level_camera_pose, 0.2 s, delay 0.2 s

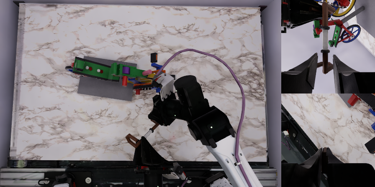R 45 654 -15, -70 71 12, 64 54 54, 10. L 15 614 -106, 2 34 94, -45 84 -29, 26. Camera 853, 1 100 8, 100 -1 0
R511664246430571512564554554010 L504653224502534594455584471026

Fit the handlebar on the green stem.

R511664246430571512564554554000 L504654224502534594454584470000
